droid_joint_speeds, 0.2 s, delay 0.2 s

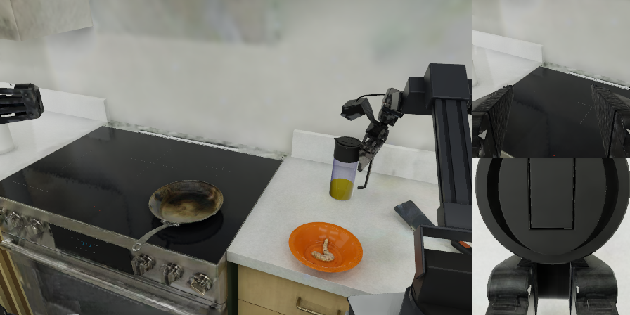R joints -18 56 -40 19 67 -78, 575 -426 113, 19 24 -95, 78 -62 -1, 18. L joints 2 -54 67 2 -14 -1, 303 314 443, 100 6 -3, 6 -100 0, 66. Camera -289 3 627, 88 -8 -48, -9 -100 0

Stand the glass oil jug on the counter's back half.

[0.00, 0.02, -0.01, 0.00, 0.01, 0.00, 0.36, 0.00, 0.00, 0.00, 0.00, 0.00, 0.00, 0.00]
